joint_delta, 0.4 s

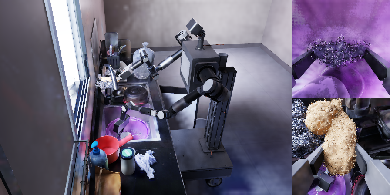R joints 144 -96 -119 -98 -9 106 40, 602 -135 469, 78 -10 -61, -21 -97 -11, 39. L joints -126 -110 146 -36 -17 60 -12, 598 10 38, 17 -15 -97, -62 -78 1, 67. Camera 538 1624 1491, -8 -82 -56, -100 10 0

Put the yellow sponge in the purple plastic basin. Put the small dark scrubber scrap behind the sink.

R520486498452496571474497 L566584523229591581349497
